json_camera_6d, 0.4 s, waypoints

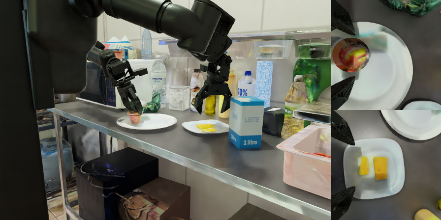R 190 34 1033, -6 89 44, 96 -7 27, 95. L -139 30 1185, 28 87 39, 55 19 -81, 95. Camera 327, 0 -98 -22
{"right": {"position": [0.190, 0.034, 1.033], "rotation": [-0.273, -0.443, 0.854, 0.960, -0.066, 0.273], "gripper": 0.095}, "left": {"position": [-0.139, 0.030, 1.185], "rotation": [0.785, -0.447, 0.429, 0.551, 0.188, -0.813], "gripper": 0.095}}

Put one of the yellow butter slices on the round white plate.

{"right": {"position": [0.187, 0.071, 1.050], "rotation": [-0.222, -0.443, 0.869, 0.974, -0.051, 0.223], "gripper": 0.070}, "left": {"position": [-0.146, -0.025, 1.184], "rotation": [0.789, -0.442, 0.427, 0.546, 0.184, -0.818], "gripper": 0.094}}
